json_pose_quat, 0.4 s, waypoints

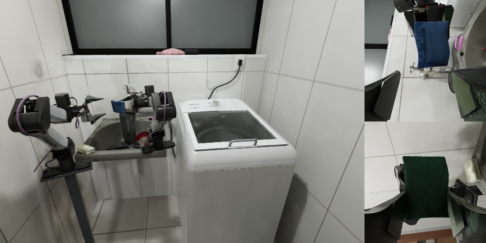R 185 -78 228, 46 88 -11, -7 -8 -99, 64. L 184 29 240, -4 -100 0, -1 0 -100, 87. Camera -873 43 535, 83 -41 -38, -45 -90 0
{"right": {"position": [0.185, -0.078, 0.228], "rotation": [0.650, -0.720, 0.189, -0.152], "gripper": 0.064}, "left": {"position": [0.184, 0.029, 0.240], "rotation": [0.018, -0.008, -0.707, 0.707], "gripper": 0.087}}

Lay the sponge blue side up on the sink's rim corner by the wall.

{"right": {"position": [0.176, -0.061, 0.236], "rotation": [0.680, -0.706, 0.156, -0.120], "gripper": 0.024}, "left": {"rotation": [0.018, -0.008, -0.706, 0.707]}}
